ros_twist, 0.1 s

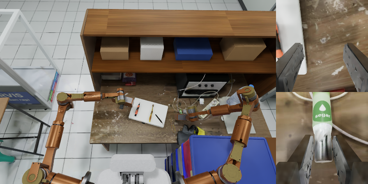R 476 -401 54, 42 -2 -91, -4 -100 1, 15. L 533 76 149, 9 -3 -100, 29 96 0, 34. Camera -6 -6 1338, 48 -2 -88, -1 -100 2

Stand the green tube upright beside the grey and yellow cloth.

right_twist: {linear: {x: -0.081, y: -0.010, z: 0.060}, angular: {x: -0.04, y: 0.65, z: 0.03}}
right_gripper: {position: 0.000}
left_twist: {linear: {x: 0.000, y: 0.000, z: 0.000}, angular: {x: 0.00, y: 0.00, z: 0.00}}
left_gripper: {position: 0.032}
